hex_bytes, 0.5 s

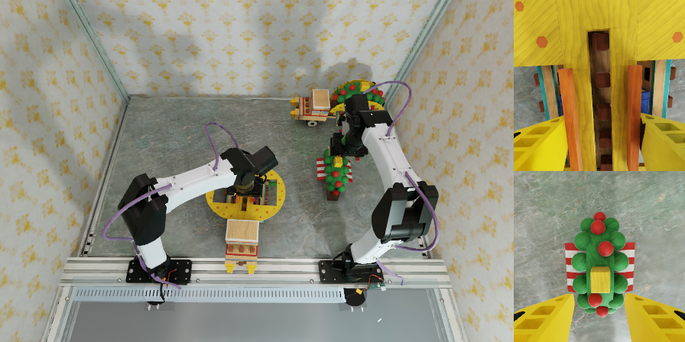R 288 777 512, 2 96 26, 100 -1 -5, 44. L -31 835 401, 0 97 24, 100 1 -5, 56. Camera 954, 1 87 49, 100 -1 0

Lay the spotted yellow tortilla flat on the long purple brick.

80080080080080080087D7D28088D18887A5825D79
